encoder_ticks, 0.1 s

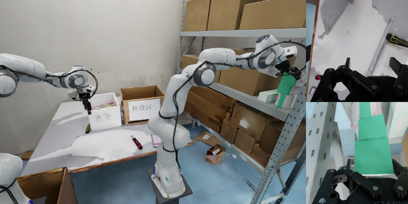R joints -63 18 -33 -79 -1 143 14, -29 -1195 568, -19 -74 -64, 97 -25 1, 88. L joints -23 7 -12 -110 2 117 35, 483 50 277, 0 0 -100, 95 31 0, 88. Camera -607 -98 808, 86 -29 -41, -32 -95 0
1333,2250,1674,1155,2036,3675,2205,88,1784,2125,1909,795,2068,3382,2445,88

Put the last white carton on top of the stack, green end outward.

1397,2139,1658,1083,1932,3639,2263,88,1784,2125,1909,795,2068,3382,2445,88
